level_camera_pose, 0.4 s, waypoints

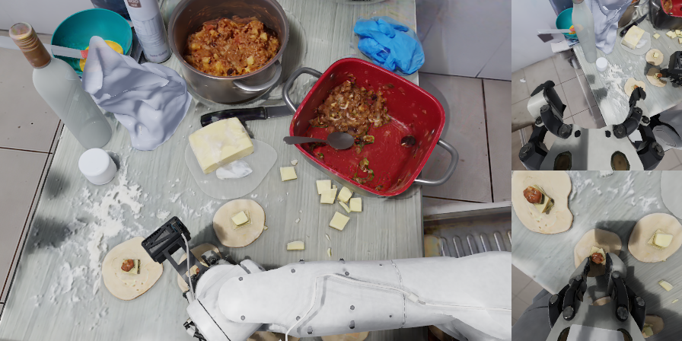R -92 783 139, -29 90 33, 74 -1 67, 28. L -410 555 215, 39 58 71, 86 3 -50, 120. Camera 815, 0 92 39, 100 0 0
R477696285471590533574499567028 L397639304539558571586503450120

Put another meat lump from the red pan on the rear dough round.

R478689286471590533575499567029
